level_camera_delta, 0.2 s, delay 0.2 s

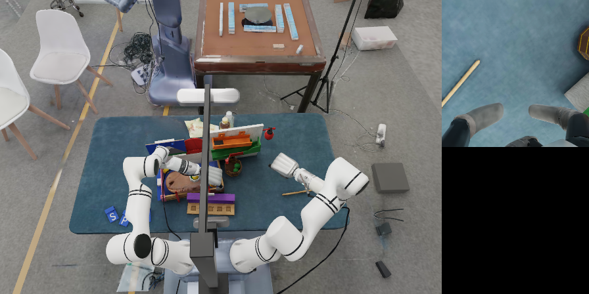R 264 1085 527, -4 99 16, -78 -13 61, 26, tips 2 97 122, -13 120 150, -15 79 83, -30 81 74, -49 81 77. L -49 1171 483, -6 93 -35, 100 4 -5, 46, tips 6 88 128, 26 128 147, 27 71 84, 38 80 72, 51 86 60. Camera 1290, 0 85 52, 100 0 0

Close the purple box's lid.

R500500500500500500501t500500500i500500500r500500500l500500500 L499511495500500500507t500501499i500500500m500500500r500500500
